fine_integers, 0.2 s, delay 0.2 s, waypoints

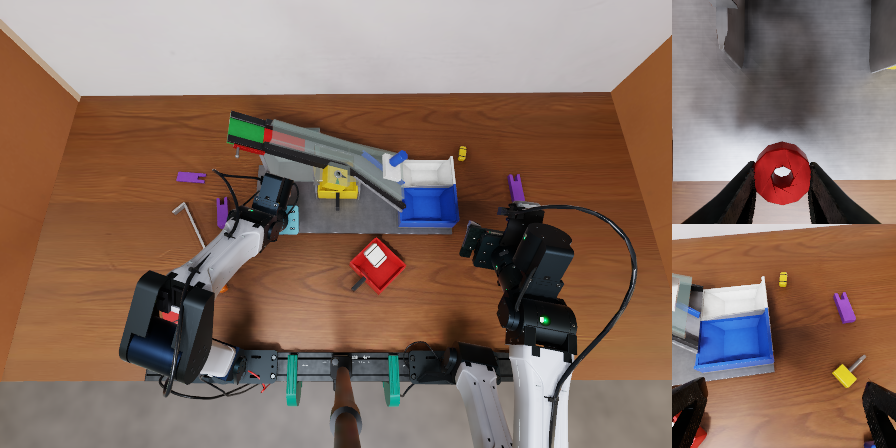R 258 -295 237, 75 -13 -65, -18 -98 0, 96. L 349 148 61, 40 -4 -92, -2 -100 4, 32. Camera 49 9 891, 32 1 -95, 0 -100 -1
25849,-29481,23652,27791,-2502,12760,9556,34879,14829,6133,30342,-156,6351,3248

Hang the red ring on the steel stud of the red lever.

25836,-29477,23607,27726,-2477,12844,9560,35373,16331,10633,27778,2873,9977,0
